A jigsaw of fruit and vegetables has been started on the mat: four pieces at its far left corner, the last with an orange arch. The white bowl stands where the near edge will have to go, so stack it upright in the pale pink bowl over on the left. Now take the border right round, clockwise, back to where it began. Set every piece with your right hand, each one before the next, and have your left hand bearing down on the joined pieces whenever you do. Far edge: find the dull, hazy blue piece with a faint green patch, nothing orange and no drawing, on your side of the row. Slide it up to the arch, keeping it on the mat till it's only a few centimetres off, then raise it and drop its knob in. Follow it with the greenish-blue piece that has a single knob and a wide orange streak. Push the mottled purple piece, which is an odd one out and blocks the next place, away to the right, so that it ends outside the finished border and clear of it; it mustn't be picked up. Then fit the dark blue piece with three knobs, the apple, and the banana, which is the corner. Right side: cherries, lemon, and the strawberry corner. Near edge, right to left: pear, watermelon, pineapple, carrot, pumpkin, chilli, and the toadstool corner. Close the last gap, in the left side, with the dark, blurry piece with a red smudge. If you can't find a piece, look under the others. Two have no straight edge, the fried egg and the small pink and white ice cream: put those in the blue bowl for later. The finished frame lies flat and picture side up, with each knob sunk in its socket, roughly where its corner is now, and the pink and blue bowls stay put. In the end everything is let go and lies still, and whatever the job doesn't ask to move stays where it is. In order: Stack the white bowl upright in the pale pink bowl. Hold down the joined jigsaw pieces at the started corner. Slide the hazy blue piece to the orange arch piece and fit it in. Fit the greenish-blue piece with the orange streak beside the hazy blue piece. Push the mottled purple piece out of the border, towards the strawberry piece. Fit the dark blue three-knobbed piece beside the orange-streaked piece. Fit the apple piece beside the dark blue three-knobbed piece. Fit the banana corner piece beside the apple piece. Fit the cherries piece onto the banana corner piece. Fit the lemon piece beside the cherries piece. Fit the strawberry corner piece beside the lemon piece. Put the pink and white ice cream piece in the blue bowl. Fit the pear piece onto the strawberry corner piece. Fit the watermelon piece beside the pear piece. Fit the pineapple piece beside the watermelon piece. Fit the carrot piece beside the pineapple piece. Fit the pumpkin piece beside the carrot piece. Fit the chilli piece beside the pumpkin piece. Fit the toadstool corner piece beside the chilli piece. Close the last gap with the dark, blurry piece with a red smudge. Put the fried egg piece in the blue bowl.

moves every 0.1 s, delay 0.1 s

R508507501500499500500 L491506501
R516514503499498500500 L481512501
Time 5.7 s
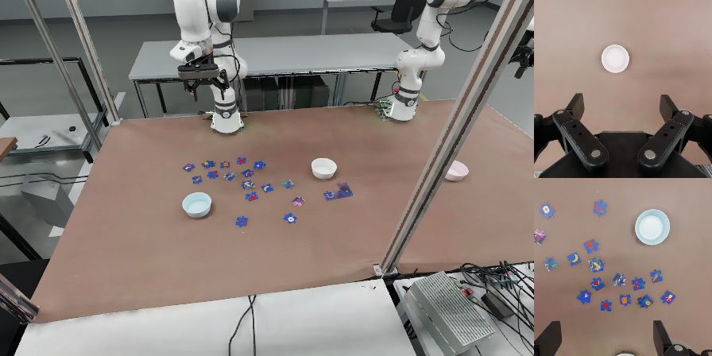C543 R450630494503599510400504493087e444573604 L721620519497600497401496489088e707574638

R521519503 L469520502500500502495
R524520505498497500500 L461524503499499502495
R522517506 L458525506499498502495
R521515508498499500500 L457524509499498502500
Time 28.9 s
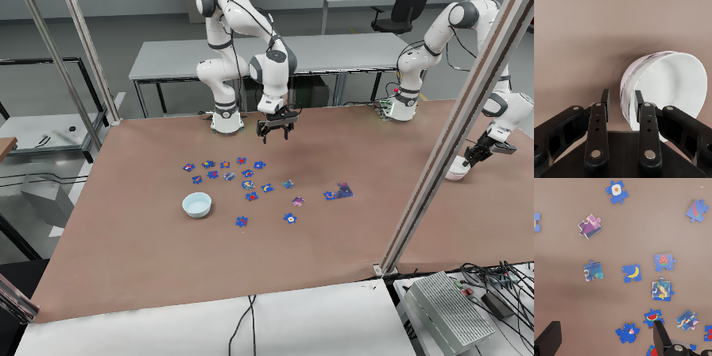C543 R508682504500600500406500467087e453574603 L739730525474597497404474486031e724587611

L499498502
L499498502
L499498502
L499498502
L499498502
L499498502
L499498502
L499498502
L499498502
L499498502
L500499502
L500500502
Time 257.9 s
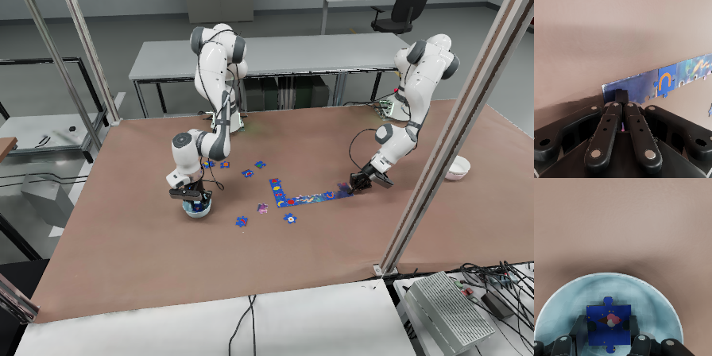C543 R427740466500600500401500512043e452602557 L593741491444582491419443488000e681625581

L499505500
L499505500
L499505500
R500500501501500500514 L499505500
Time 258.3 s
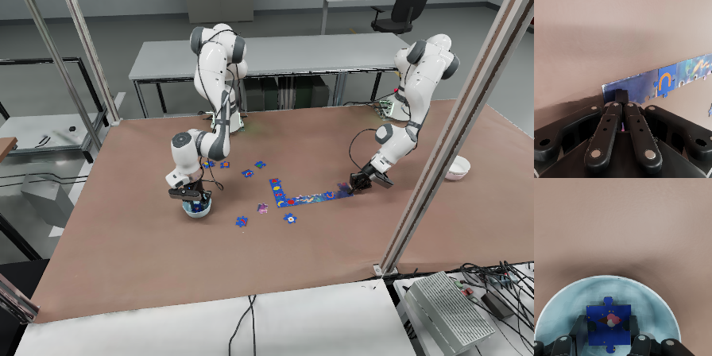C543 R427740465500600500401500512043e452602557 L593741491444582491419443488000e681625581

R500500501501500500508 L499505500
R500500501501500500508 L499505500
L499505500
L499505500
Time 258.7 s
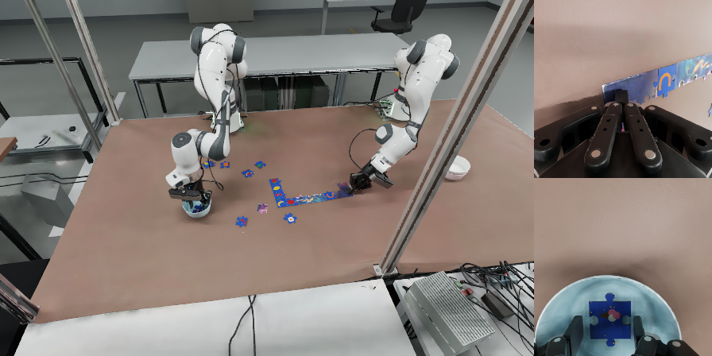C543 R427740465500600500401500512051e452602557 L593741491444582491419443488000e681625581

L499505500
L499505500
L499505500
L499505500
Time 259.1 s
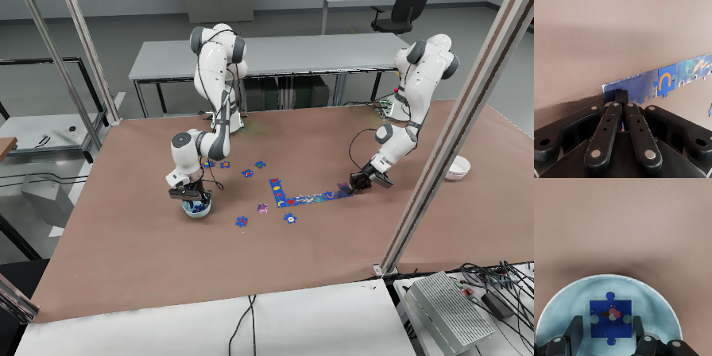C543 R427740466500600500401500512051e452602557 L593741491444582491419443488000e681625581

L499505500
R499483501 L499505500
R499467501 L499505500
R510458514 L499505500
R521453529 L499505500
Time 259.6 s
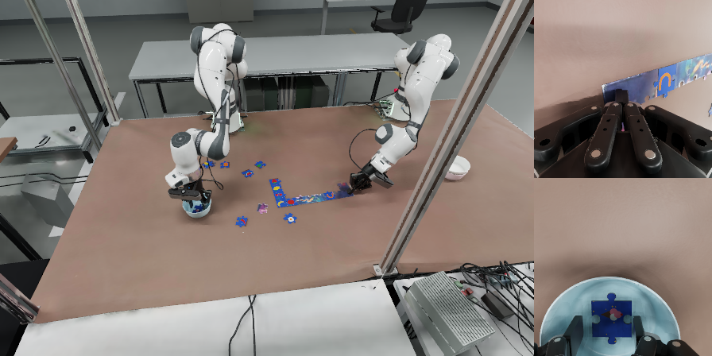C543 R427739465500600501401500512051e452602557 L593741491444582491419443488000e681625581

R530463543 L499505500
R536476553 L499505500
R536487558 L499505500
R525493547 L499505500
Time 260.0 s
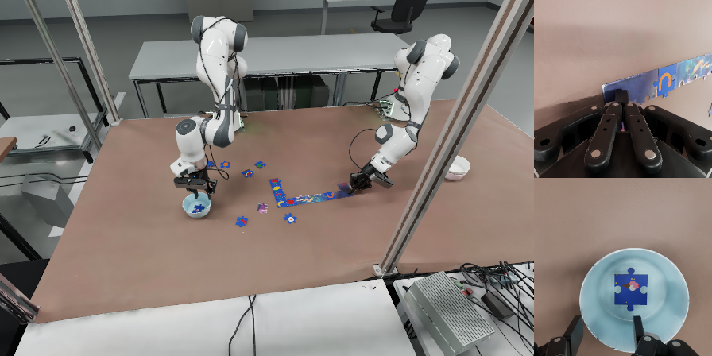C543 R433728469501600501401501511051e453594564 L593741491444582491419443488000e681625581

R523495545498501502506 L499505500
R523495545498501502506 L499505500
R526494547497501501505 L499505500
R522493540497501501500 L499505500
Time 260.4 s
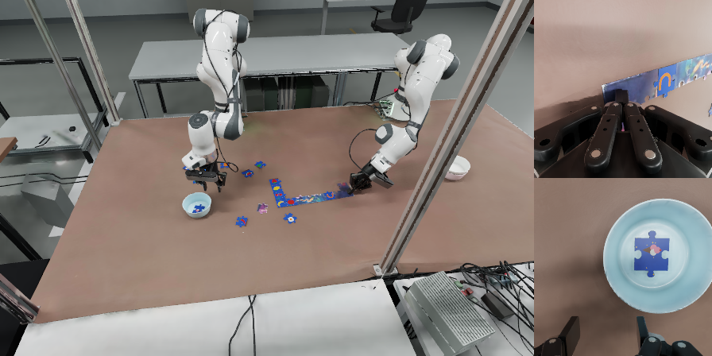C543 R443728482501600502401500510057e455588572 L593741491444582491419443488000e681625581

R524492542497501501500 L499505500
R525492544498502501500 L499505500
R528492547 L499505500
R523493540 L499505500
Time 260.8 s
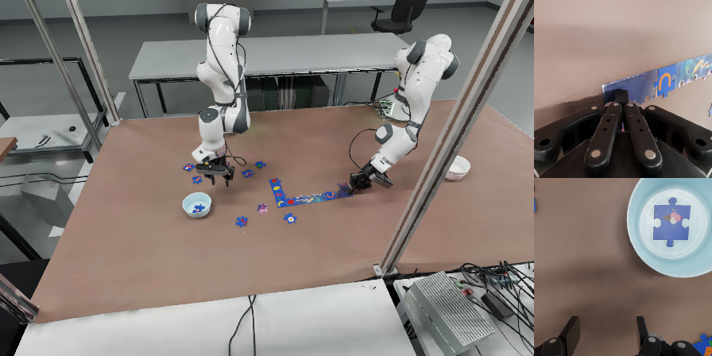C543 R450728491500600502401500511057e456584578 L593741491444582491419443488000e681625581

R524493541497501500505 L499505500
R524493543497501500505 L499505500
R527493547497501500505 L499505500
R523493541497501499500 L499505500
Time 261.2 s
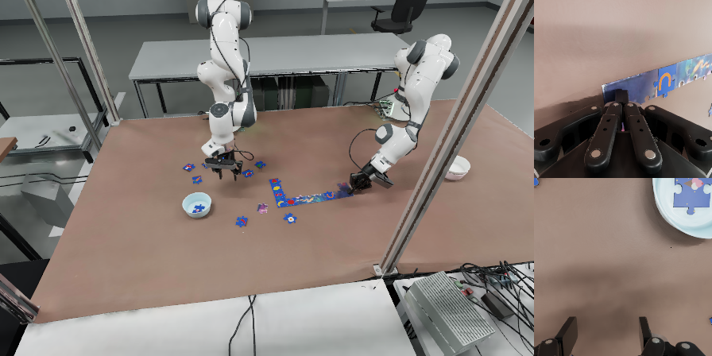C543 R457728499499600503401499511062e456581583 L593741491444582491419443488000e681625581

R525493542497501499500 L499505500
R526493543497501499500 L499505500
R529494547497501499500 L499505500
R525495540497501499500 L499505500
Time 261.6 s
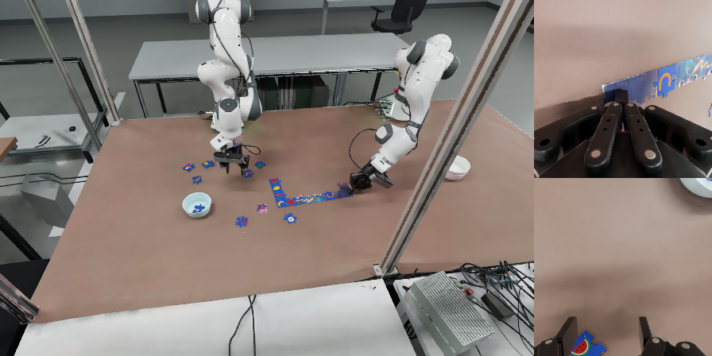C543 R464728508499600503401498511062e456579589 L593741491444582491419443488000e681625581

R527495542497501498500 L499505500
R528496543497501498500 L499505500
R531496547497501498500 L499505500
R526496540497501498500 L499505500
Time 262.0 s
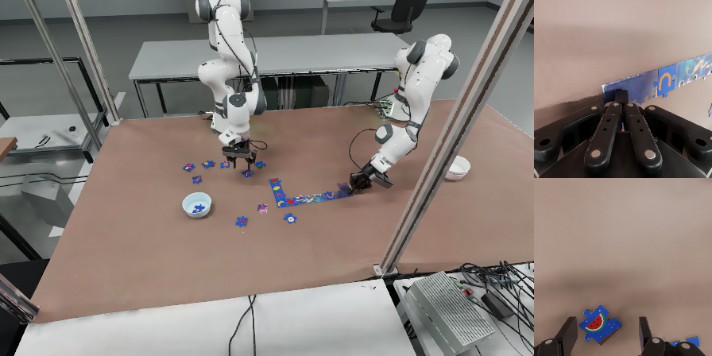C543 R471728517498600502401498511062e455577594 L593741491444582491419443488000e681625581

R528495542497501498507 L499505500
R527495541497501498507 L499505500
R527496542497501498506 L499505500
R523496537498501497500 L499505500
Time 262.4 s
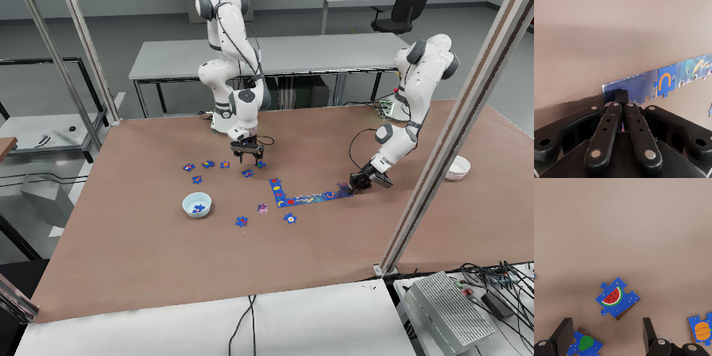C543 R480729527497600502401497511069e454575598 L593741491444582491419443488000e681625581

R519496533498501497500 L499505500
R516495529498501497500 L499505500
R514495527497501497500 L499505500
R513495525497501498500 L499505500
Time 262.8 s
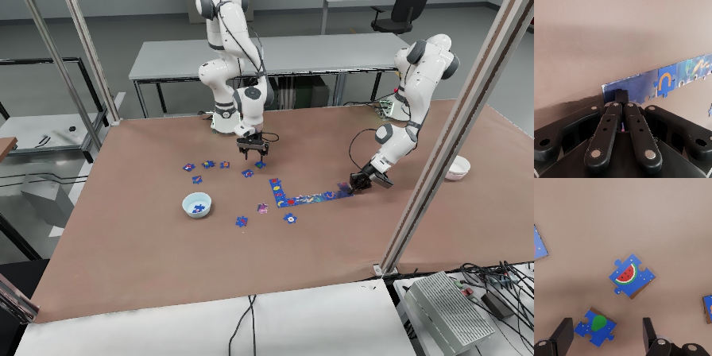C543 R485729534498600502401498511069e454574601 L593741491444582491419443488000e681625581

R511495524497501498500 L499505500
R509495521498501498500 L499505500
R508495520498500497500 L499505500
R508495520498500497500 L499505500
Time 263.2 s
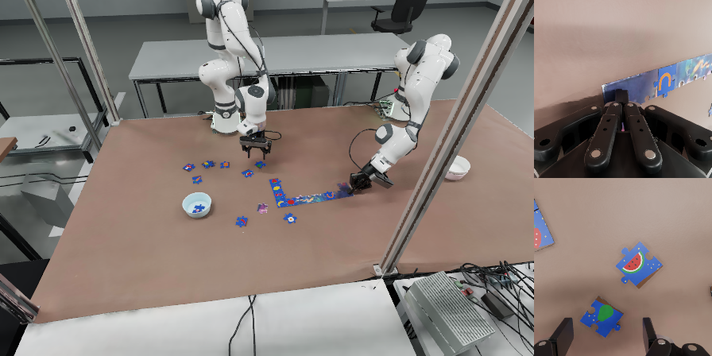C543 R487729537498600502401497511069e454574602 L593741491444582491419443488000e681625581

R509496521498501497500 L499505500
R509496520497501497500 L499505500
R507495518497501497500 L499505500
R505495516498501497500 L499505500
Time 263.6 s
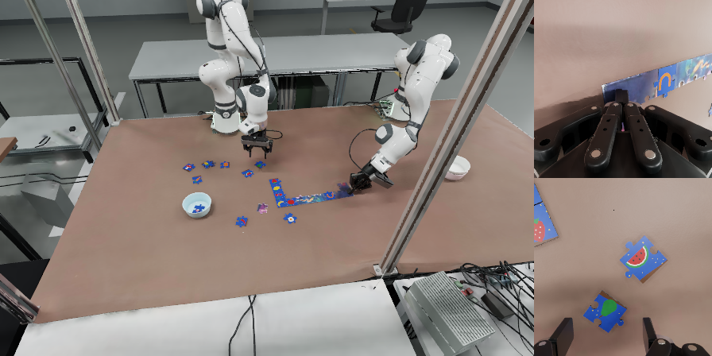C543 R489730539498600502401497511069e454574602 L593741491444582491419443488000e681625581

R503495515498501498500 L499505500
R503495514498501498500 L499505500
R503495514498501498500 L499505500
R502495513498501498500 L499505500
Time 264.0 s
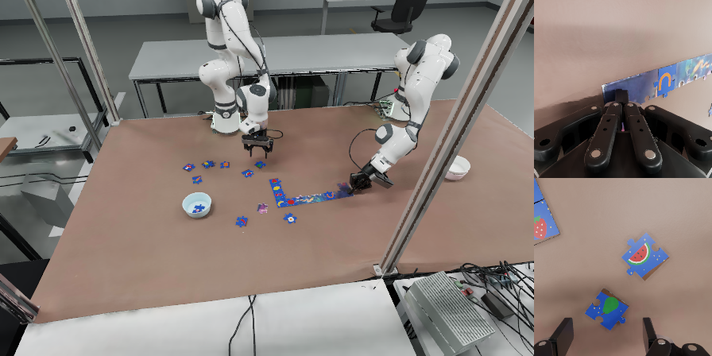C543 R490729540498600501401498511069e453574603 L593741491444582491419443488000e681625581

R500496510 L499505500
R499497506 L499505500
R498499501 L499505500
R499500498 L499505500
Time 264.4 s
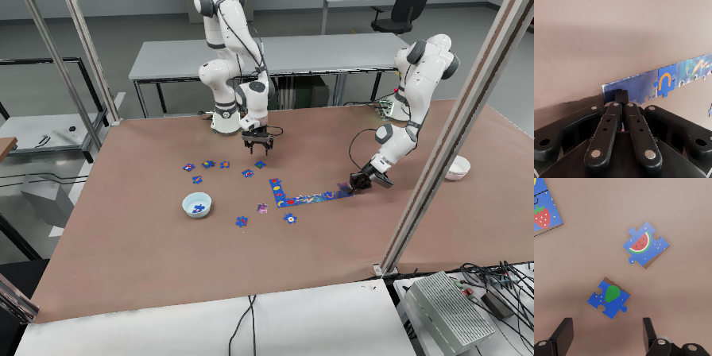C543 R490728543500600500401500512069e451573606 L593741491444582491419443488000e681625581

R499502496 L499505500
R499502496 L499505500
R499502497 L499505500
R500502497 L499505500
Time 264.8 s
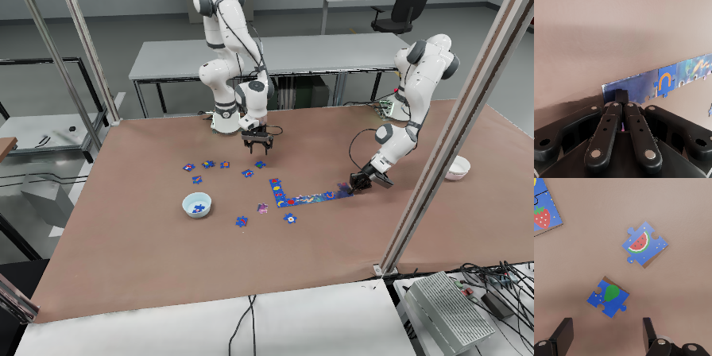C543 R490728543500600500401500512069e450573607 L593741491444582491419443488000e681625581

R501502497 L499505500
R501502498 L499505500
R501502498 L499505500
R501502497 L499505500
R501502497 L499505500
R500502497 L499505500
R500502498 L499505500
R500502499 L499505500
L499505500
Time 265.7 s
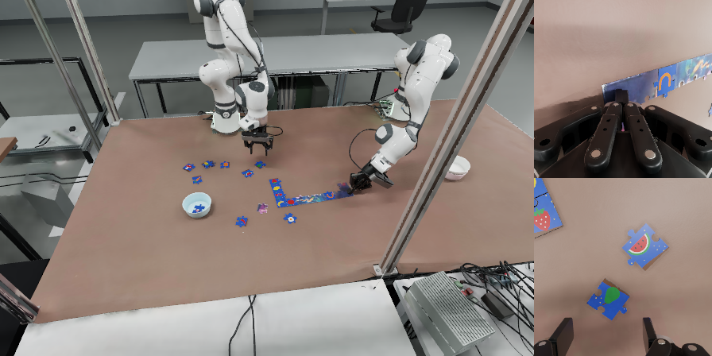C543 R490728543500600500401500512069e451573606 L593741491444582491419443488000e681625581

L499505500
L499505500
L499505500
L499505500
R500501500500494499500 L499505500
R501504500500489499500 L499505500
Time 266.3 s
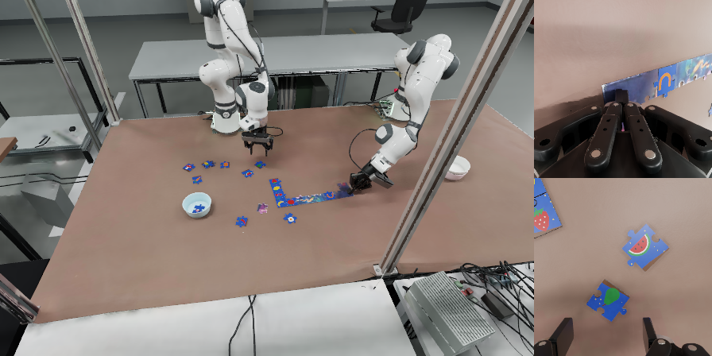C543 R490728543499600500401499512069e451573605 L593741491444582491419443488000e681625581

R501507500500481499500 L499505500
R501510499500477499500 L499505500
R501512499501474500500 L499505500
R502512498501474500500 L499505500
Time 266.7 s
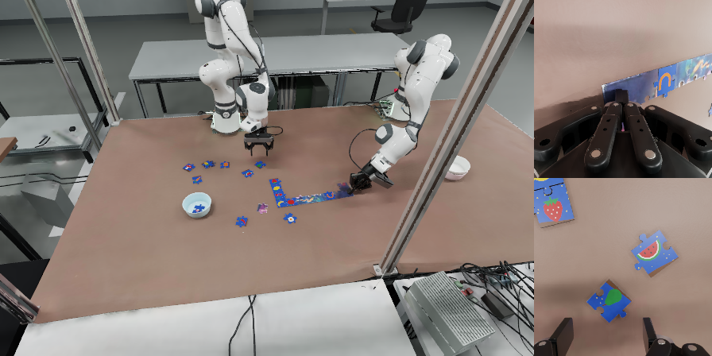C543 R490730543499600499400499494069e452573604 L593741491444582491419443488000e681625581

R503512498501474499495 L499505500
R503512497500473499495 L499505500
R503511498500473499494 L499505500
R503511498501473499500 L499505500
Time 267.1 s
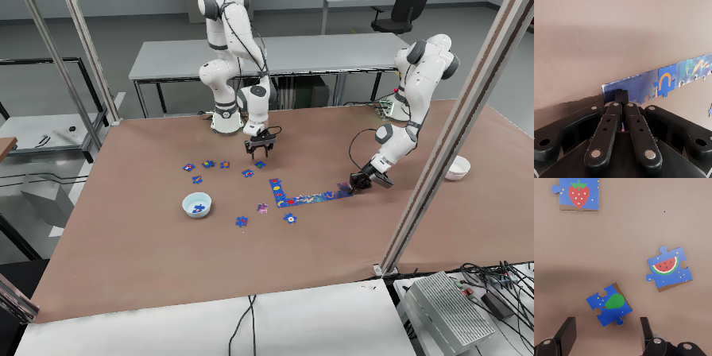C543 R490733542499600499406499467064e456574601 L593741491444582491419443488000e681625581

R504512499501474499500 L499505500
R505512499501475499500 L499505500
R504510499500482499500 L499505500
R503510499500485499500 L499505500
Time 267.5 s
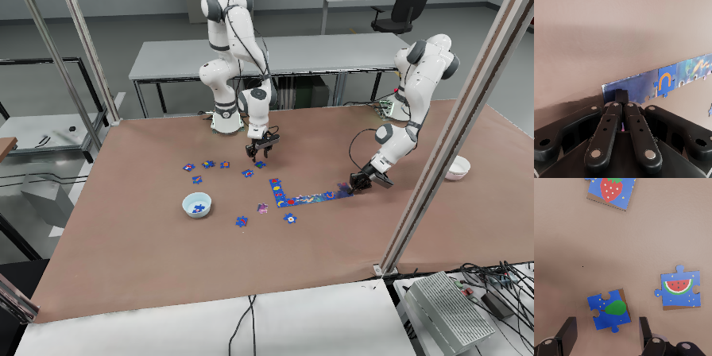C543 R491736542499600500417499444062e459576599 L593741491444582491419443488000e681625581

R502510499500486499500 L499505500
R502508499501488499500 L499505500
R501508499501490499500 L499505500
R500507498501491499500 L499505500
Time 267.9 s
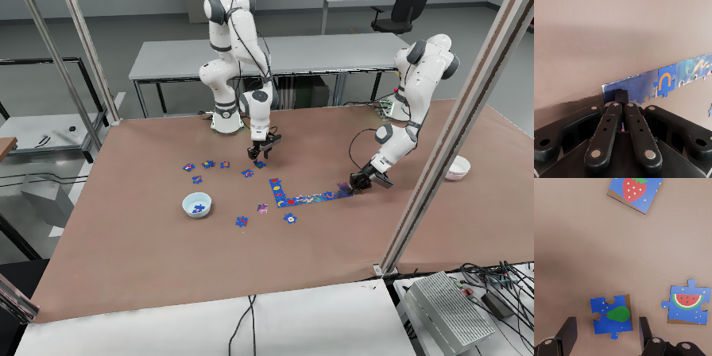C543 R492738542499600500426499433062e462577597 L593741491444582491419443488000e681625581

R499505498500494498500 L499505500
R499504499500496498500 L499505500
R499502499 L499505500
L499505500
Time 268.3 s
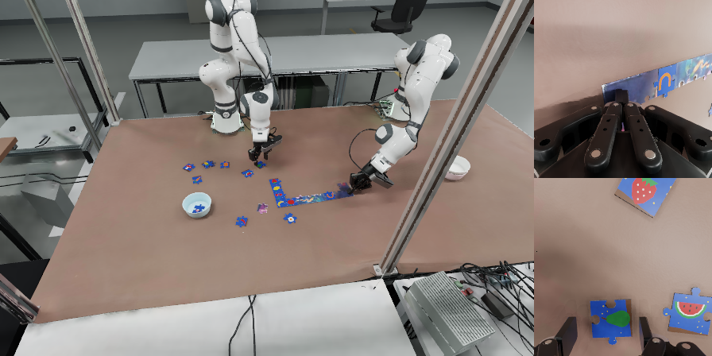C543 R492739541499600499429499429062e463578596 L593741491444582491419443488000e681625581

L499505500
L499505500
L499505500
L499505500
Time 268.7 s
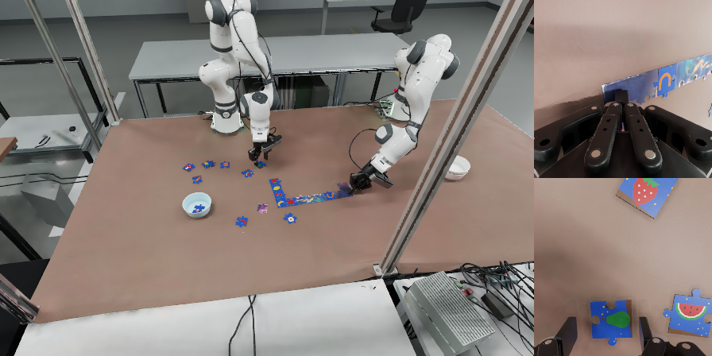C543 R492740541500600500430500429062e463578595 L593741491444582491419443488000e681625581

L499505500
L499505500
L499505500
L499505500
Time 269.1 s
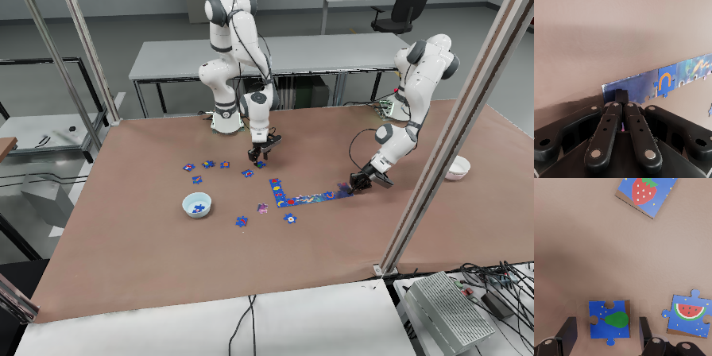C543 R492740541500600500430500428062e463578595 L593741491444582491419443488000e681625581

R500502501 L499505500
R500504501 L499505500
R500506501 L499505500
R499507501 L499505500
R499507501 L499505500
R499507500 L499505500
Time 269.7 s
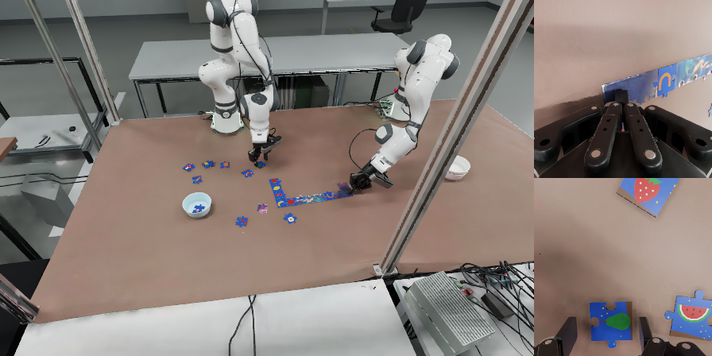C543 R492741541501600500430500428062e464578594 L593741491444582491419443488000e681625581

R499505499 L499505500
R500504499 L499505500
R500503498 L499505500
R501502498 L499505500
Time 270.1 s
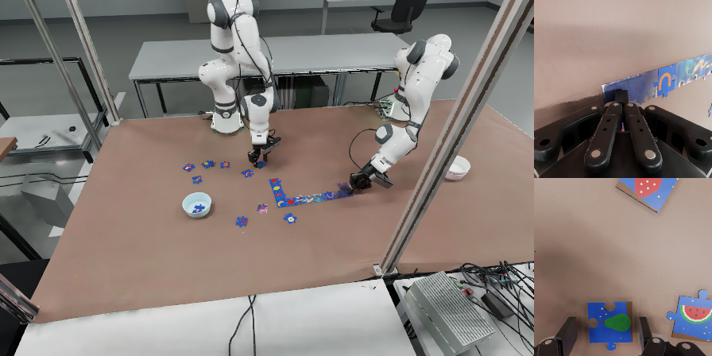C543 R491743542500600500430500428062e465579593 L593741491444582491419443488000e681625581

R501501498 L499505500
R501500498 L499505500
R501500498 L499505500
R501500498 L499505500
L499505500
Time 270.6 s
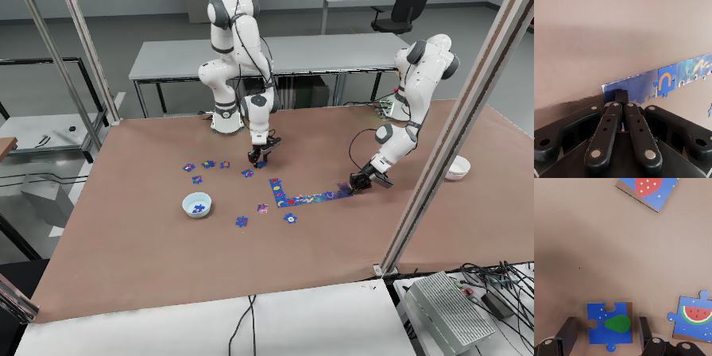C543 R491743542500600500430500428062e466579592 L593741491444582491419443488000e681625581

L499505500
L499505500
L499505500
L499505500
L499505500
L499505500
L499505500
R500500500501500500494 L499505500
R500500500501500500494 L499505500
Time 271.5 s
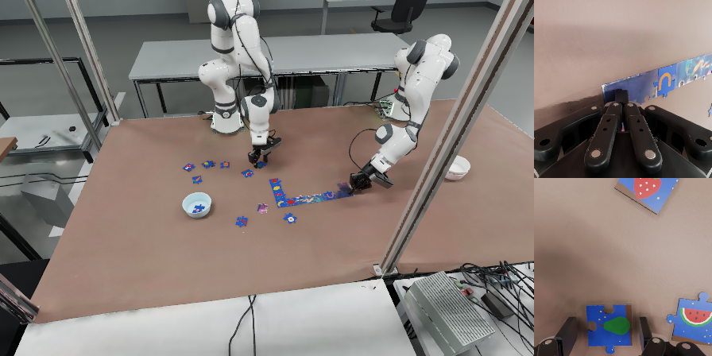C543 R492743541500600500430500428062e466580592 L593741491444582491419443488000e681625581

R500500500501500500492 L499505500
L499505500
R500500501501500501494 L499505500
L499505500
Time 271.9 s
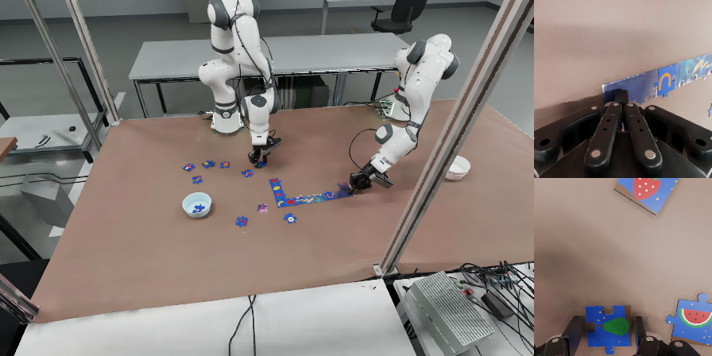C543 R492743541501600500430500428054e466580592 L593741491444582491419443488000e681625581

R500500501500500501494 L499505500
L499505500
R499500501499500500495 L499505500
L499505500
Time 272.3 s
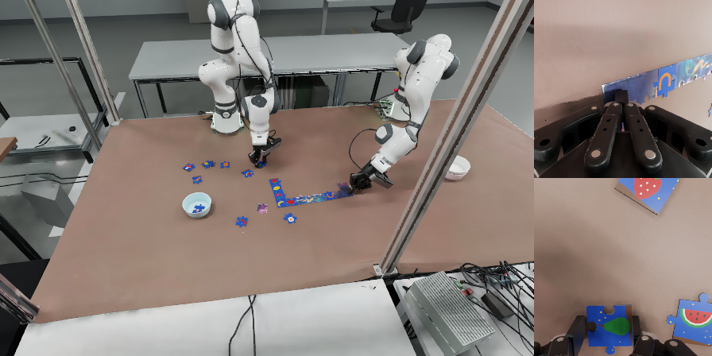C543 R492743541500600500430501428048e466580592 L593741491444582491419443488000e681625581

R500500500499500500494 L499505500
L499505500
R500500501500500500488 L499505500
R500500501500500500490 L499505500
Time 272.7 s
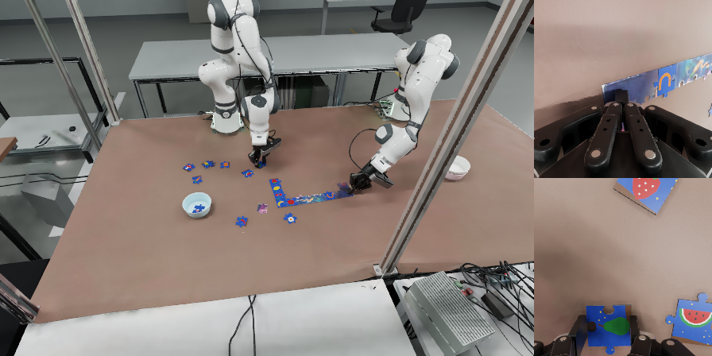C543 R492743541500600500430501428044e466580592 L593741491444582491419443488000e681625581

R500500501500500500490 L499505500
R500500501500500500490 L499505500
L499505500
L499505500
L499505500
L499505500
L499505500
L499505500
R503488499500502500490 L499505500
R505475496500504500490 L499505500
R506475496500520500490 L499505500
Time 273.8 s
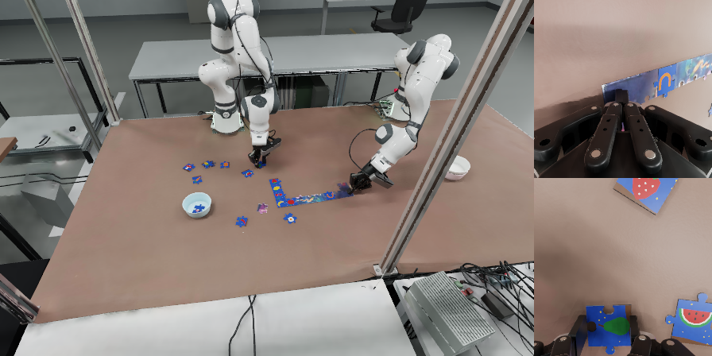C543 R492743541500600501430500429044e465579592 L593741491444582491419443488000e681625581

R505477498499535500490 L499505500
R504483501499551499490 L499505500
R502489503499561499490 L499505500
R500492505500567499490 L499505500
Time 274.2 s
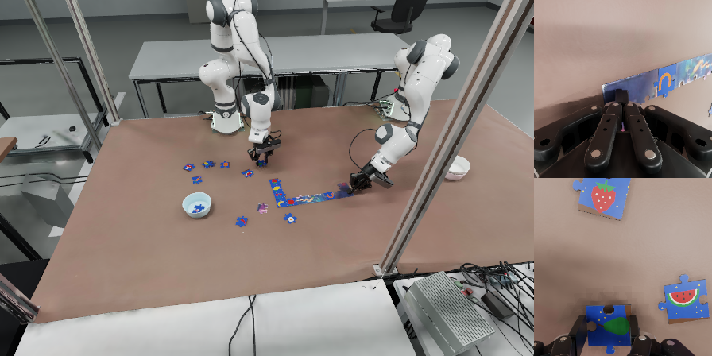C543 R493739539499600500409499459044e464578595 L593741491444582491419443488000e681625581

R499493506500571499490 L499505500
R499493506500566498490 L499505500
R500494507500560498490 L499505500
R509493498500548498490 L499505500
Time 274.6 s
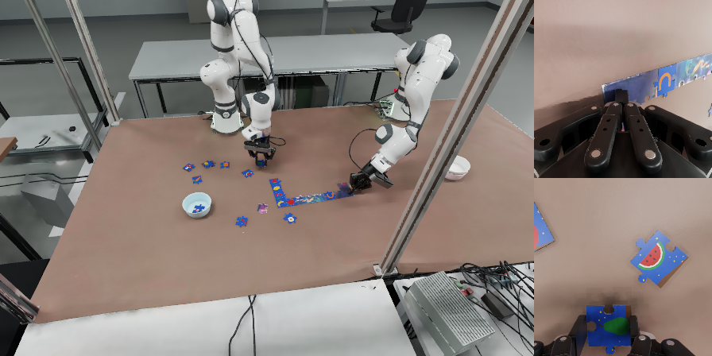C543 R493739538498600499404498527044e465578596 L593741491444582491419443488000e681625581

R518492489500538498490 L499505500
R526492480501532498490 L499505500
R531494472501529498490 L499505500
R532498468501528499490 L499505500
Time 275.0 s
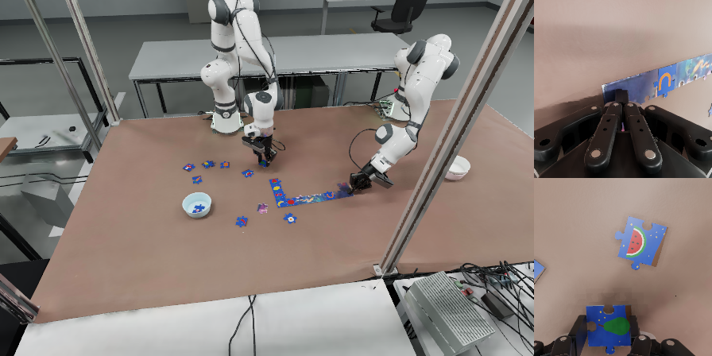C543 R498737535499600499422500562044e466578597 L593741491444582491419443488000e681625581

R532502466500528500490 L499505500
R531504466500528500490 L499505500
R532505466500528500490 L499505500
R530505468501527500490 L499505500
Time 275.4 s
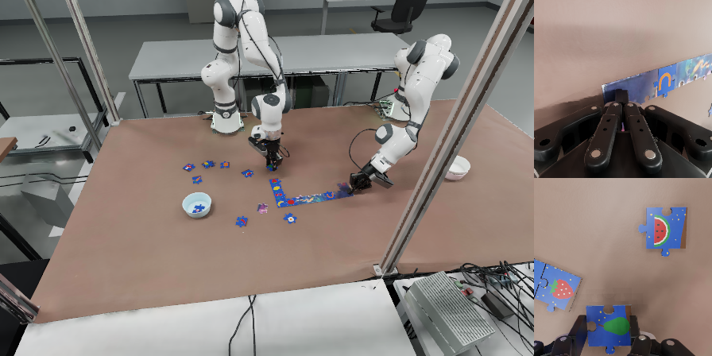C543 R507735526500600499441501581044e472581594 L593741491444582491419443488000e681625581

R528504471501524500490 L499505500
R522503476501520500490 L499505500
R519504480501517500490 L499505500
R515505484501514500490 L499505500
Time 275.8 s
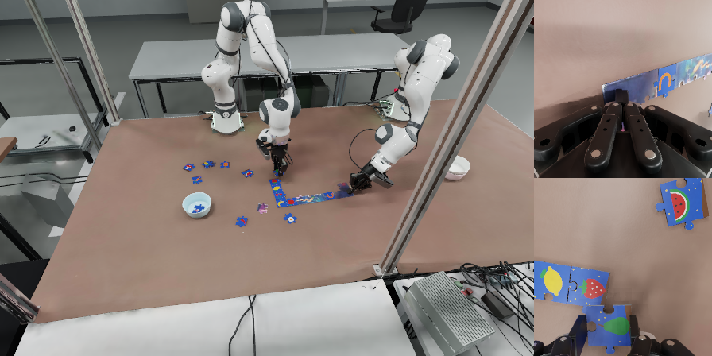C543 R514736518500600499461501592044e478585591 L593741491444582491419443488000e681625581

R513505486501512500490 L499505500
R511504489500511499490 L499505500
R510505491500509499490 L499505500
R508507493500508499490 L499505500
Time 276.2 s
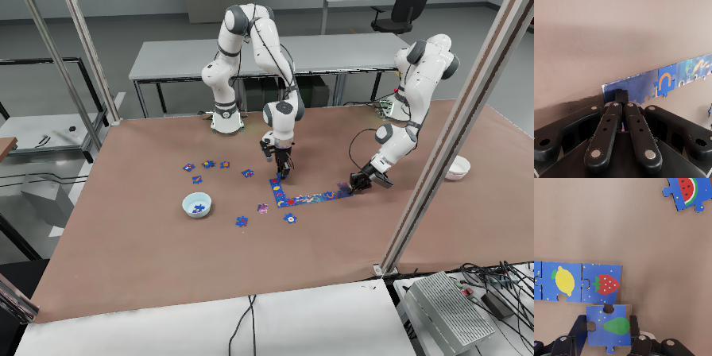C543 R518737514499600499470501595044e482588590 L593741491444582491419443488000e681625581

R508508494501507499490 L499505500
R507508494501507499490 L499505500
R507507495501506499490 L499505500
R506505496501505499490 L499505500
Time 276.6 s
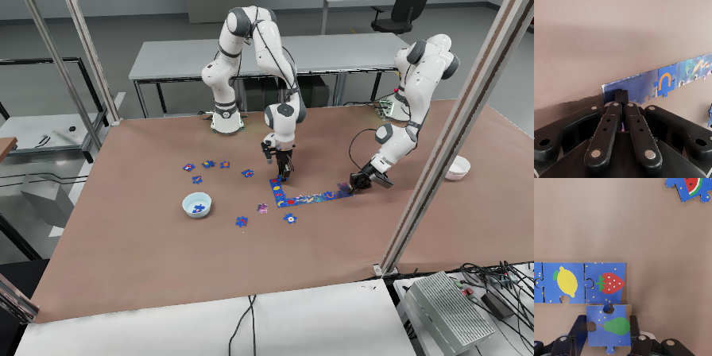C543 R519739513499600499474501597044e484590589 L593741491444582491419443488000e681625581

R506503498501504499490 L499505500
R505501499501503499490 L499505500
R505501500501503499490 L499505500
R505500501501503499490 L499505500
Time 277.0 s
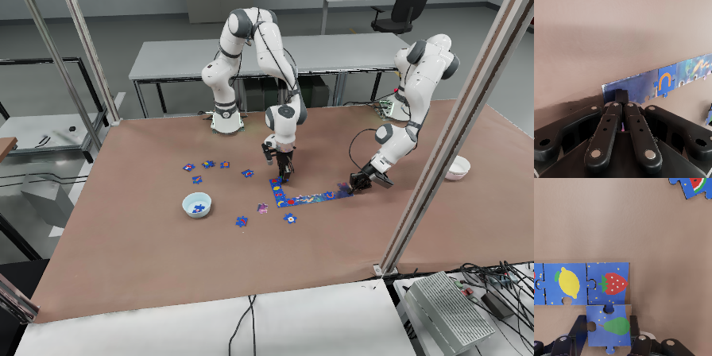C543 R519740512499600499475501597044e485591588 L593741491444582491419443488000e681625581

R504500501501503499490 L499505500
R504501500 L499505500
R503501500 L499505500
L499505500
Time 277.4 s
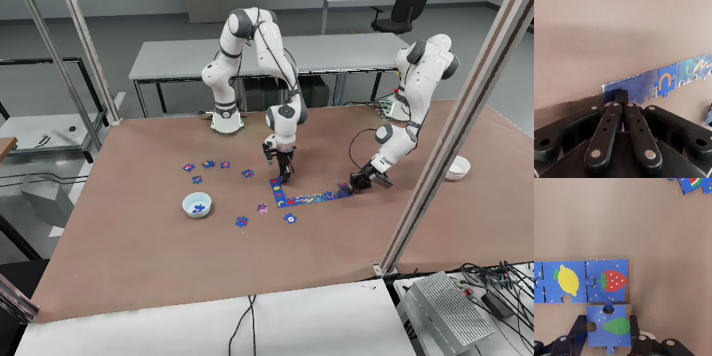C543 R520740512500600500477500597044e485591588 L593741491444582491419443488000e681625581

L499505500
L499505500
L499505500
L499505500
